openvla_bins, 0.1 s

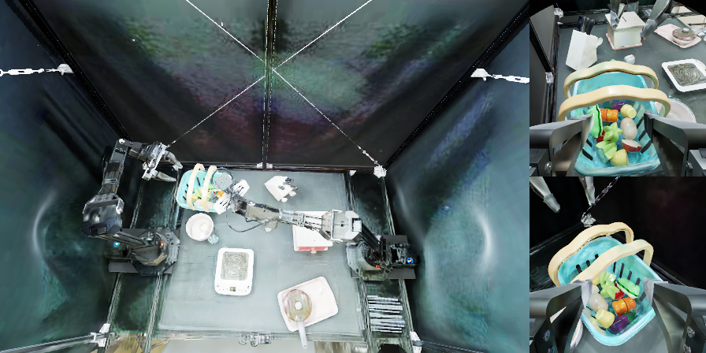R -179 45 1040, -61 -32 73, 72 -62 32, 52. L -357 -15 1074, 81 44 39, -26 86 -44, 53. Camera 1220, 2 -44 -90

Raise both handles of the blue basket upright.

130 129 125 128 128 127 253 125 126 126 128 127 128 254
